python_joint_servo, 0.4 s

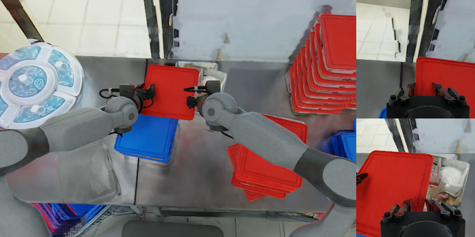R joints 44 56 -83 89 145 -25 40, 655 -51 237, 52 25 -82, 21 -96 -17, 33. L joints -53 -61 106 -89 -144 -2 -31, 707 121 234, 76 -13 -64, -4 -99 16, 38. Camera 117 -35 1261, 41 3 -91, 7 -100 0
right.servo_j([0.770, 0.972, -1.456, 1.557, 2.530, -0.431, 0.690])
right.gripper.move(0.033)
left.servo_j([-0.920, -1.066, 1.854, -1.556, -2.519, -0.032, -0.534])
left.gripper.move(0.038)

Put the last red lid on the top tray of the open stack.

right.servo_j([0.770, 0.984, -1.473, 1.501, 2.557, -0.447, 0.673])
right.gripper.move(0.031)
left.servo_j([-0.878, -1.128, 1.833, -1.469, -2.519, 0.001, -0.487])
left.gripper.move(0.035)
